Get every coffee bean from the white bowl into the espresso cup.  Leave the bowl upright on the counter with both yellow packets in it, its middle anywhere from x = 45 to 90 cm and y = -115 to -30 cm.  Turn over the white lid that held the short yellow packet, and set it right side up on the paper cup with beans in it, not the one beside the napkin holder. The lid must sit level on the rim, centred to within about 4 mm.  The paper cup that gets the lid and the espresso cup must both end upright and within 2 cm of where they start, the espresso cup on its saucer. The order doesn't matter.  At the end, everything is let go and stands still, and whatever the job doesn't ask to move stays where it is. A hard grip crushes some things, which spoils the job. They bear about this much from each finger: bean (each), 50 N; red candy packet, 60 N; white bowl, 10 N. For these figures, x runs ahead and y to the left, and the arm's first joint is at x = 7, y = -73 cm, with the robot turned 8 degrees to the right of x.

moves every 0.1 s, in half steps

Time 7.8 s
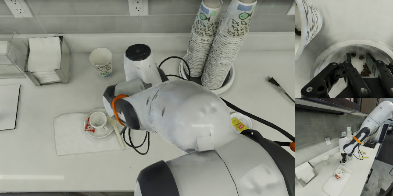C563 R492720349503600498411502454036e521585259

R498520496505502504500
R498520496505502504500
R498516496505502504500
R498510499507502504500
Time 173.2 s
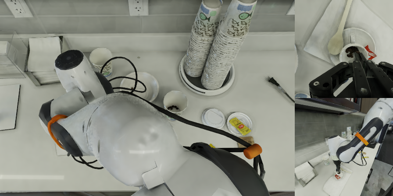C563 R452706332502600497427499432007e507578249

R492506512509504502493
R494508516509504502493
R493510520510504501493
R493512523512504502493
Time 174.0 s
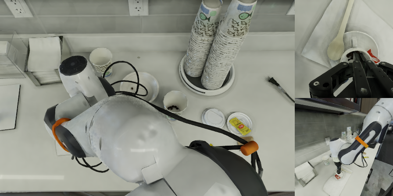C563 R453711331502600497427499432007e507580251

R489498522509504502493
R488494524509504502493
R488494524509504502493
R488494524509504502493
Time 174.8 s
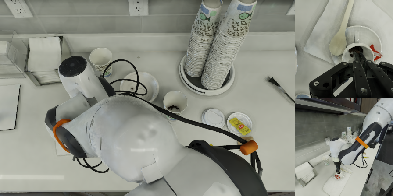C563 R452710334501600501426501433007e507580251

R496502502
R497502500
hold
hold
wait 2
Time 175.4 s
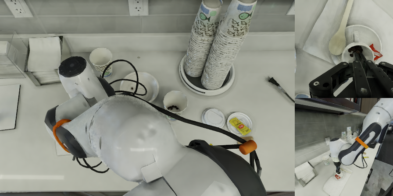C563 R452711334501600501426501433007e507580251

hold
R500498500500500500514
R500498500498500499508
R500498500498500499508
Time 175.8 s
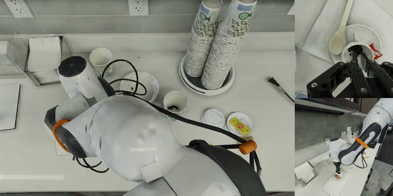C563 R451711334500600501426501433015e507580251

hold
R503474497
R503450497
R520442520498496499500
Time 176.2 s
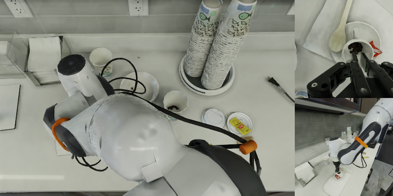C563 R451709336500600502425501433015e507580251

R539438538498492499500
R543448536497492497500
R553468545497488497500
R554484551497484497500
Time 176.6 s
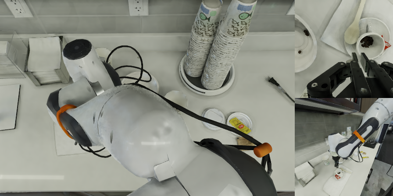C563 R456702343500600503426502432015e510580252

R553494558496482499500
R555504568496482499500
R554508575496480499500
R553512577496480499500
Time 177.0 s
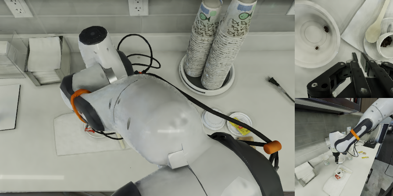C563 R465702353500600503431502428015e513583256

R550510577496480499500
R544510572496482499500
R536506562496484499500
R528506553497484497500
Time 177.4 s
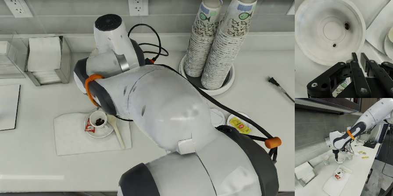C563 R473703364500600502435502424015e515589261

R519504540497486497500
R514502530497488497500
R513502524497488497500
R512500520498488499500
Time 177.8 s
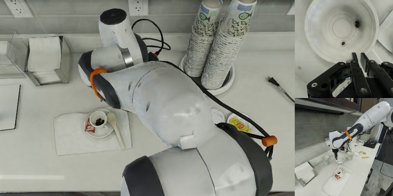C563 R475704369500600502437502423015e516593264

R513500519497488500500
R513500516496490499500
R513500516496490499500
R511500515496490499500
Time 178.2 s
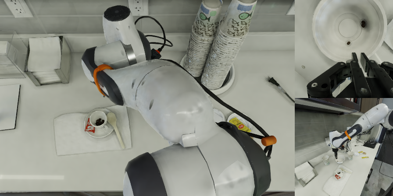C563 R478704371500600502438502422015e516595265

R507500511498490499500
R502500504498492499500
R500498500497492497500
R498498499497492497500
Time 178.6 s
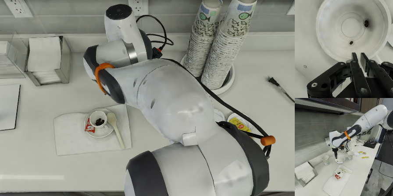C563 R478704373500600502438502421015e517597266

R500496497497492497500
R498498496497492497500
R498498496498494499500
R497498497
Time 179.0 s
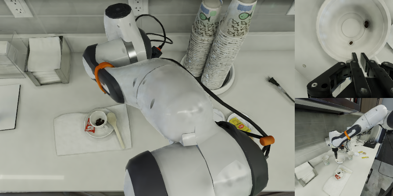C563 R478704373501600502441502420015e516597266

hold
hold
hold
hold
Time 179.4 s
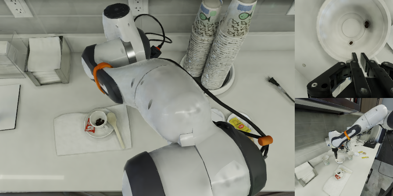C563 R478704373502600502441502419015e516597266

hold
hold
hold
hold
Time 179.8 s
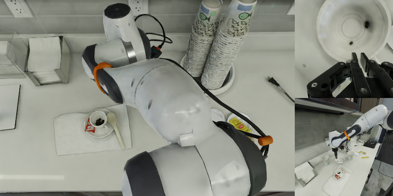C563 R478704372501600502441502419015e516597266

hold
hold
hold
R517518496500500500506
